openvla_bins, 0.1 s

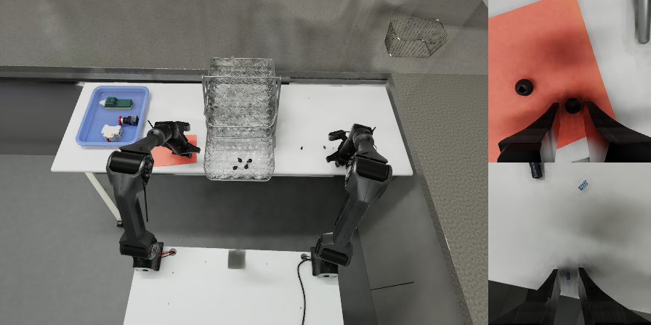R 389 3 1096, -1 47 88, 96 -24 13, 17. L -237 -35 1113, 12 36 93, 96 18 -19, 27. Camera 978, 0 -48 -88

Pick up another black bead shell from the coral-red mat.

128 128 128 128 128 128 41 128 128 128 128 128 128 71
